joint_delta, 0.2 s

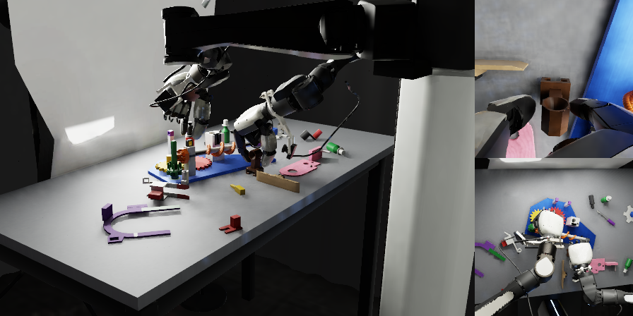R joints -29 -90 49 91 75 -147, 361 -19 38, 0 0 -100, 100 2 0, 35, tips -12 -103 80, -12 -41 86, -23 -74 14, -41 -74 7, -58 -73 -5. L joints 16 -69 56 68 44 -2, 466 123 122, -7 -8 -99, 98 -20 -5, 39, tips 12 -104 79, 13 -40 79, 18 -72 14, 35 -73 4, 53 -71 -3. Camera -527 1046 492, 64 -71 -31, -74 -67 0

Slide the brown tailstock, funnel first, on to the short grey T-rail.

R493497505495494504507t500501500i500499500 L500500500500500500499t500501500i500499500r500500500
